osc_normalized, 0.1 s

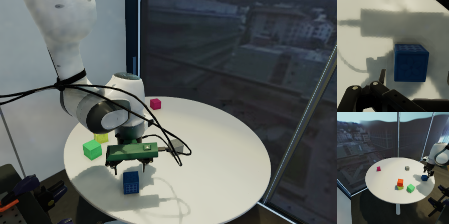R 436 -81 78, -1 1 -100, -79 61 2, 88. Camera 123 -460 578, 70 54 -47, 64 -77 8

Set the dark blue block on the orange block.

[-0.002, 0.001, -0.031, 0.002, -0.003, -0.004, -1.00]
